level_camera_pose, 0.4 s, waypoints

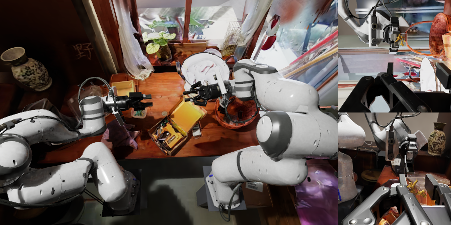R 83 750 526, -98 9 -15, -16 -7 98, 36. L -93 780 521, 100 -1 9, 1 100 3, 70. Camera 1105, 0 87 50, 100 0 0
R521687381402509485484493598036 L477695380600499509501600503070

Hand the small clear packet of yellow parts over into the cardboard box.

R504690384401489494494499600000 L485695382598481505519598501070
